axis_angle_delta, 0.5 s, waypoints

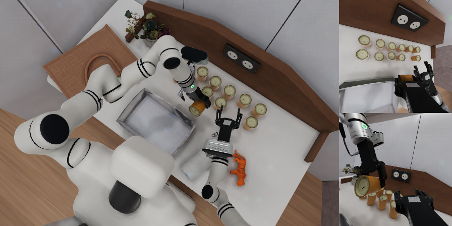R 436 -84 166, 93 34 -12, 36 -91 21, 60. L 391 23 184, 10 -38 -92, 4 -92 38, 48. Camera 76 -66 1118, 22 17 -96, 59 -81 -1

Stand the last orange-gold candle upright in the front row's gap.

right position: -5.1 2.3 2.5; rotation: -0.08 -0.90 0.43 18.8; gripper: 6.1
left position: 4.5 -1.6 3.1; rotation: -0.21 0.37 0.91 18.8; gripper: 3.7
